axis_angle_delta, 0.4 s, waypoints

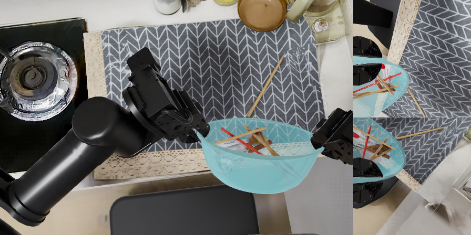R 209 -298 228, -1 -14 -99, -77 -63 10, 8. L 276 -53 178, -14 -33 -93, 39 -88 25, 11. Camera 155 9 946, 21 -3 -98, -13 -99 0

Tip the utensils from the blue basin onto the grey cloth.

right position: 2.3 -0.9 0.8; rotation: 0.48 0.87 0.13 5.3; gripper: 0.0
left position: 1.1 -0.6 1.2; rotation: 0.45 0.89 0.10 5.4; gripper: 0.0
